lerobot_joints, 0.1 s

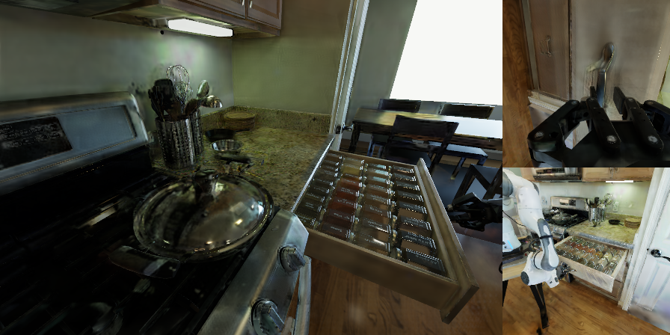R joints -48 59 -18 -108 87 103 -77, 379 -360 -114, 74 48 -47, 38 27 88, 30. Camera 196 483 358, 79 -42 -46, -47 -88 -1
{"j1.pos": -48.3, "j2.pos": 58.8, "j3.pos": -18.2, "j4.pos": -108.2, "j5.pos": 86.6, "j6.pos": 102.6, "j7.pos": -77.2, "grip.pos": 34}

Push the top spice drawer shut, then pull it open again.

{"j1.pos": -46.9, "j2.pos": 58.1, "j3.pos": -18.2, "j4.pos": -109.7, "j5.pos": 87.3, "j6.pos": 105.0, "j7.pos": -77.5, "grip.pos": 34}
